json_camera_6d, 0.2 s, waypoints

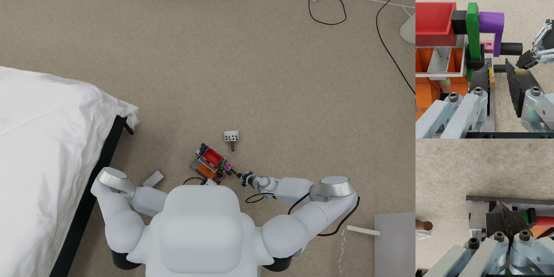R 172 212 1462, -44 -9 89, -62 75 -23, 0. L 61 203 1315, 57 -47 68, 76 60 -22, 18. Camera 1495, 0 -34 -94
{"right": {"position": [0.172, 0.212, 1.462], "rotation": [0.644, 0.659, 0.389, -0.625, 0.746, -0.231], "gripper": 0.000}, "left": {"position": [0.061, 0.203, 1.315], "rotation": [0.305, -0.644, -0.701, 0.765, 0.605, -0.222], "gripper": 0.018}}

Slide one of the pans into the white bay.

{"right": {"position": [0.163, 0.201, 1.465], "rotation": [0.643, 0.658, 0.391, -0.624, 0.747, -0.231], "gripper": 0.000}, "left": {"position": [0.061, 0.203, 1.315], "rotation": [0.306, -0.644, -0.701, 0.765, 0.604, -0.222], "gripper": 0.019}}
